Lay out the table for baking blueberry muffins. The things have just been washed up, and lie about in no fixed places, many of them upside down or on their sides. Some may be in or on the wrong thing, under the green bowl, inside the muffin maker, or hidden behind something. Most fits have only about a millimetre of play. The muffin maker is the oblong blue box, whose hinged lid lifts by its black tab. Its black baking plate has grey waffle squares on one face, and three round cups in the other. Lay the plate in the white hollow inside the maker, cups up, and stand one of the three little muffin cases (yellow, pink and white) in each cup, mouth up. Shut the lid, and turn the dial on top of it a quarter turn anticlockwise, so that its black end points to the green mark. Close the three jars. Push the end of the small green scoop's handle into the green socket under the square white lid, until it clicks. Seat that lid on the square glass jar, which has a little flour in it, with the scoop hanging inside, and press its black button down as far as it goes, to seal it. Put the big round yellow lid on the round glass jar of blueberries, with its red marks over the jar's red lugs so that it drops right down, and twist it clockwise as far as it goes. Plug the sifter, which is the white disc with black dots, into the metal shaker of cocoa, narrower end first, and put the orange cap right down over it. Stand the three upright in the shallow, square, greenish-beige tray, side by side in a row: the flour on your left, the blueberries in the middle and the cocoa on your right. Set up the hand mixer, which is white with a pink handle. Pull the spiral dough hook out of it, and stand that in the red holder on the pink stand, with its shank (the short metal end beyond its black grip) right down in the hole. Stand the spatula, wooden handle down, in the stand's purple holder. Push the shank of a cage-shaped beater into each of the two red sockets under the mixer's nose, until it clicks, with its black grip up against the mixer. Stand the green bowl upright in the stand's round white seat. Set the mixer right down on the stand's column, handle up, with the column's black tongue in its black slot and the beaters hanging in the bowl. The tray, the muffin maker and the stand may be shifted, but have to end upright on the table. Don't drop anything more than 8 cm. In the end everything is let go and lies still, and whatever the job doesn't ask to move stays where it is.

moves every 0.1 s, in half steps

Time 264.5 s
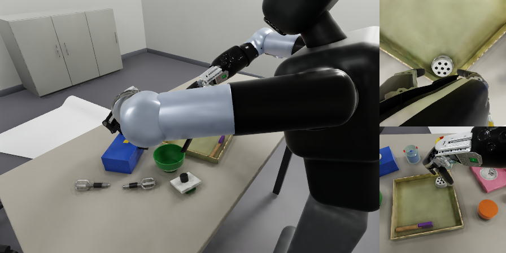C534 R502610436500600500402500478056e569550468 L451602401502599510402500519048e484546332

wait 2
R500504500
R500510500
R500518500
R500524500
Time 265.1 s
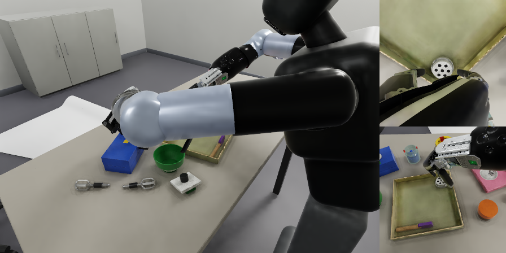C534 R502612436500600500402500478056e569551468 L451602401502599510402500519048e484545332

R500520500
R500514500
R498508501500500500460
R498504501500498500460 Le499490506
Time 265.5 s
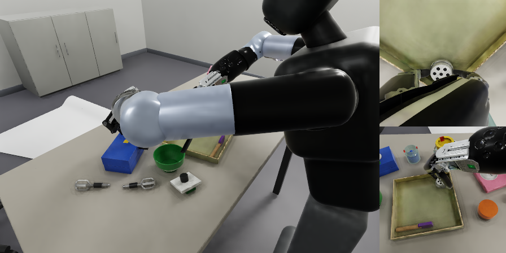C534 R502615436500600500402500478039e569553467 L451602401502599510402500518048e484545332

R500500500501498502465 Le499490506
R501500502501500502465 L498496504
R501500502500500500466
hold
